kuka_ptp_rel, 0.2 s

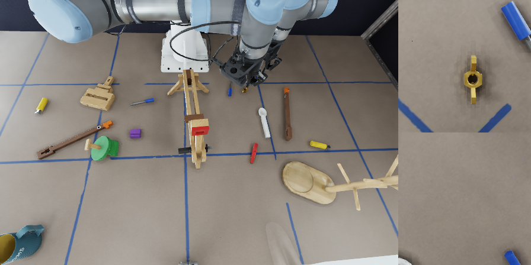R joints 27 -14 65 -94 121 119, 387 224 224, -18 19 -97, -72 -70 0, 34. L joints -17 -79 -130 -106 -102 -33, 214 361 115, -1 0 -100, -71 -70 0, 43. Camera 807 5 703, -41 7 -91, 6 100 5

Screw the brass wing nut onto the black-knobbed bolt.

R: GRIP(34.1)
L: PTP_REL {A1 -1.04, A2 -5.31, A3 6.01, A4 -0.70, A5 -0.72, A6 0.81}
L: GRIP(42.3)
